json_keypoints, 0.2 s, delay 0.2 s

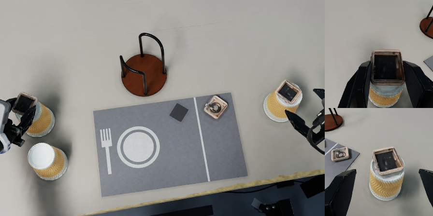R 320 -275 113, 77 45 -45, 50 -87 -1, 71. L 376 274 110, 78 -42 -47, -47 -88 0, 38. Camera 73 32 938, 31 -3 -95, -11 -99 0
{"right": {"points": [227.4, -328.7, 167.3, 297.1, -235.2, 113.6, 342.8, -314.2, 113.0]}, "left": {"points": [282.2, 324.3, 166.2, 362.2, 248.8, 110.3, 389.3, 299.8, 110.0]}}

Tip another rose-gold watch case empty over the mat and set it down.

{"right": {"points": [227.4, -328.5, 167.3, 297.4, -235.3, 113.7, 342.7, -313.6, 113.0]}, "left": {"points": [281.9, 324.5, 175.9, 371.8, 265.5, 121.8, 381.1, 283.2, 121.6]}}
